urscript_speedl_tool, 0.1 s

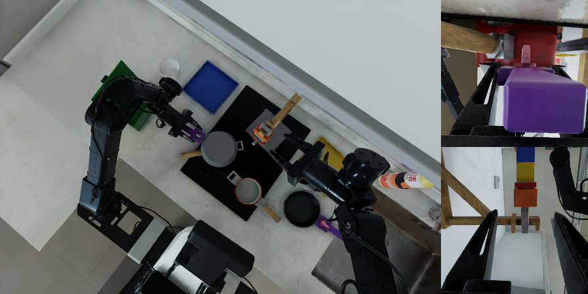R 146 569 97, -65 40 64, -71 -3 -70, 49. L -90 845 188, 69 56 -45, 52 4 85, 43. Camera 900, 0 99 17, 100 0 0

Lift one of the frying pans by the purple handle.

speedl(in_tool([0.000, 0.000, 0.000, 0.00, 0.00, 0.00]), a=5) # right
rq_move(130) # right
speedl(in_tool([-0.077, -0.005, -0.056, 0.00, 0.00, 0.00]), a=5) # left
rq_move(255) # left
